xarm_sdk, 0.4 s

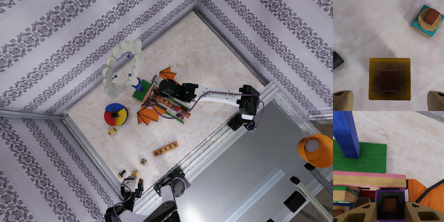R 474 -17 128, 70 17 -69, 36 -92 13, 23. L 149 451 56, 40 -32 -86, -62 -79 0, 65. Camera 259 98 950, 9 -6 -99, -65 -76 -1
right.set_servo_cartesian([474.2, -16.6, 127.7, 169.1, -45.2, 29.2])
right.set_gripper_position(205)
left.set_servo_cartesian([149.4, 451.1, 56.0, 179.8, -30.9, -37.9])
left.set_gripper_position(578)

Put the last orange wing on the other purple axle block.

right.set_servo_cartesian([465.4, -26.8, 98.4, 167.9, -40.0, 29.0])
right.set_gripper_position(0)
left.set_servo_cartesian([149.6, 451.3, 56.1, 179.7, -30.8, -37.8])
left.set_gripper_position(584)
